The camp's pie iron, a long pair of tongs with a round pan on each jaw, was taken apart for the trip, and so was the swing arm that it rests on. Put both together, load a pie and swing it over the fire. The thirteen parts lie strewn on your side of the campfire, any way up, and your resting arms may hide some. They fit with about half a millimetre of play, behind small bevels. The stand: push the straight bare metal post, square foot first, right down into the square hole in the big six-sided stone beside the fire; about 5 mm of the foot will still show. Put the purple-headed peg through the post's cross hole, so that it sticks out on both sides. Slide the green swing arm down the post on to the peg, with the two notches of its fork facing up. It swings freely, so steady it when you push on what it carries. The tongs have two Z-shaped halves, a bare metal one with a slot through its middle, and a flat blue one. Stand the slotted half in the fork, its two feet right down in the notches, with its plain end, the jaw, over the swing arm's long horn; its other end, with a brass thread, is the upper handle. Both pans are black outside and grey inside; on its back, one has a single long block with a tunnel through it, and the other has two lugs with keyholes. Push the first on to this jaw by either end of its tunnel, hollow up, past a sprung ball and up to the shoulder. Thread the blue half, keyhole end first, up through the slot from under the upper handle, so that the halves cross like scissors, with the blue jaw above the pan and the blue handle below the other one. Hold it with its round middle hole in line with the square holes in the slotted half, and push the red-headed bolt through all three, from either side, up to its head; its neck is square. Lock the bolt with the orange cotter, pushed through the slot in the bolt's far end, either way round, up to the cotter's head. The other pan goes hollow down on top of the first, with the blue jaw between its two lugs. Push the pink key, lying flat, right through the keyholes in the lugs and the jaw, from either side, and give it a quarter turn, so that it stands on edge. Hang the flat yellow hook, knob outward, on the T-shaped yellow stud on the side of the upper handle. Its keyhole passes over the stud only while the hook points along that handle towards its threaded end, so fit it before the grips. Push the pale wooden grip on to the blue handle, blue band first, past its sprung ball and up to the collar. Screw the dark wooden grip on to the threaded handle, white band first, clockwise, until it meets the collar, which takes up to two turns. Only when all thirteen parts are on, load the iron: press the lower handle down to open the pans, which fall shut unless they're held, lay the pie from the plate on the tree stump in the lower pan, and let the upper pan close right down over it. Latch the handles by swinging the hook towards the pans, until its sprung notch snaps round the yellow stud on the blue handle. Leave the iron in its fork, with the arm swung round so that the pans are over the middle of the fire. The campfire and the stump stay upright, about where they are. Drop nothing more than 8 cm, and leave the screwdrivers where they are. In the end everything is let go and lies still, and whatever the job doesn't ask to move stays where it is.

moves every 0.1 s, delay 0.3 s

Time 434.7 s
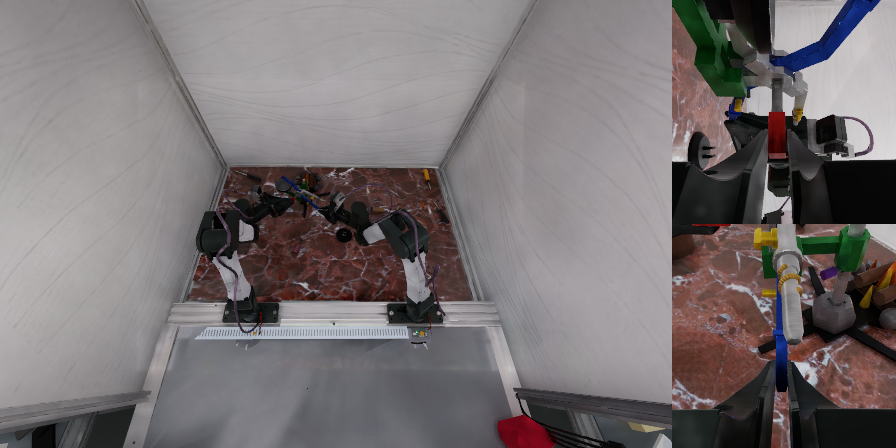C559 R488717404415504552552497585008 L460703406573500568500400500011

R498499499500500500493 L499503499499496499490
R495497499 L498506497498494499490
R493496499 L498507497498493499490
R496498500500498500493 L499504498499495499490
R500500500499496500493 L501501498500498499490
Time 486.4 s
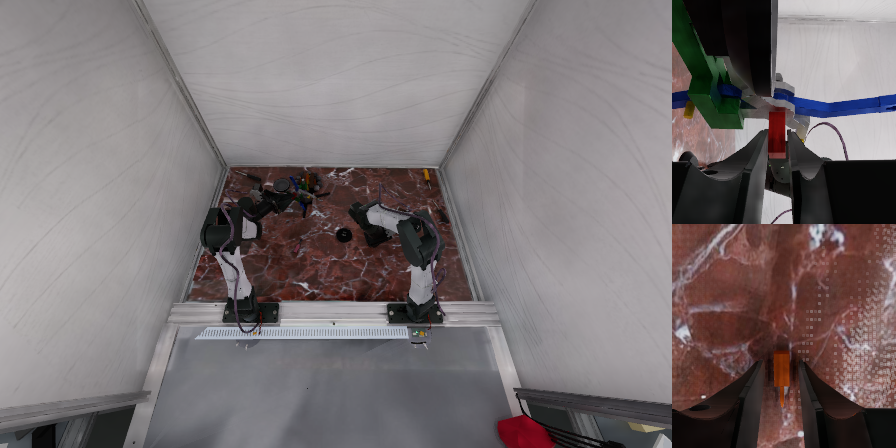C559 R551740374548587509520500402025 L461703412570498572494400503011

L502499499
L502499499
L502499499
L502499499
L502498499
L502498499
R496486503501500501500 L502499499
R493472506503500502500 L502499499
R490465505503500502500 L502499499
R490463503503499503500 L502499499
R494468498503495502519 L502499499
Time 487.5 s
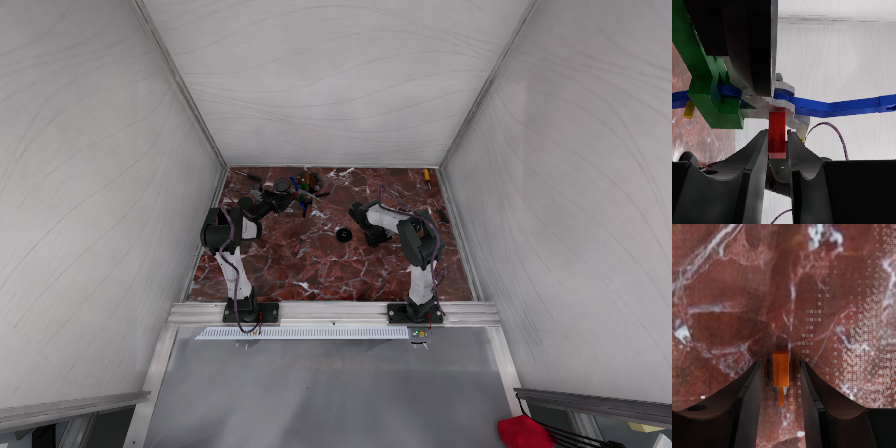C559 R551739374548587509520499402025 L461703412570498572494400503011

R498472497504491501519 L502499499
R499475498505488500514 L502499499
R500478498505485499500 L502499499
R502484499506480499500 L502499499
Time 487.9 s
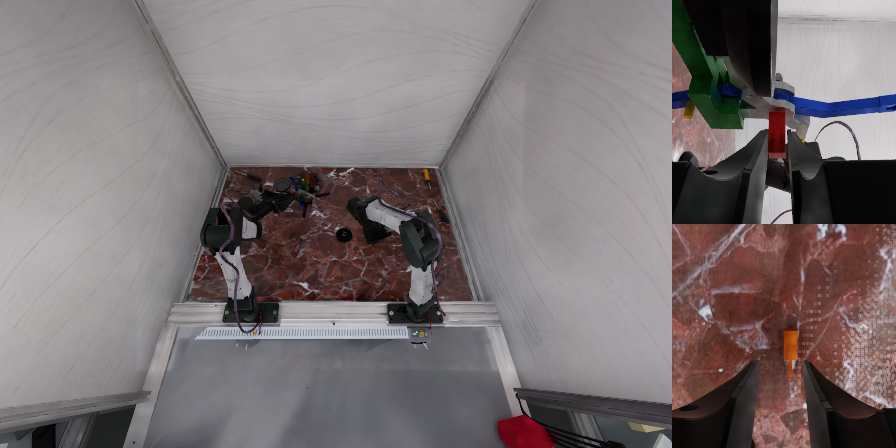C559 R549732375548587511521500402037 L461703412570498572494400503011

R502488502508477500500 L502499499
R501490506510473501500 L502499499
R498489510512472502500 L502499499
R496491513512471504500 L502499499
